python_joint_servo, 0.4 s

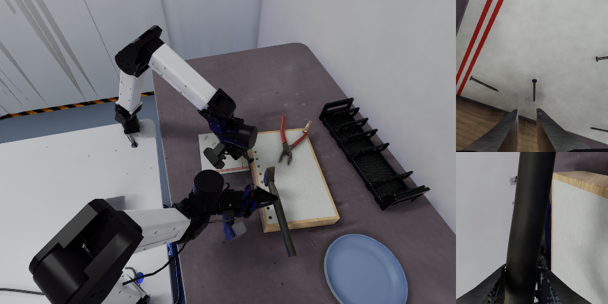R joints 38 92 31 47 43 104, 378 -149 134, 98 -9 -20, -19 10 -98, 21. L joints -40 116 83 -47 -19 118, 356 79 34, 32 14 -94, -41 91 0, 12. Camera 209 -374 719, 13 55 -82, 97 -23 0
right.servo_j([0.666, 1.606, 0.535, 0.828, 0.755, 1.811])
right.gripper.move(0.021)
left.servo_j([-0.700, 2.023, 1.454, -0.824, -0.336, 2.059])
left.gripper.move(0.012)

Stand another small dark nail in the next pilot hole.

right.gripper.move(0.000)
left.servo_j([-0.701, 2.026, 1.450, -0.834, -0.337, 2.057])
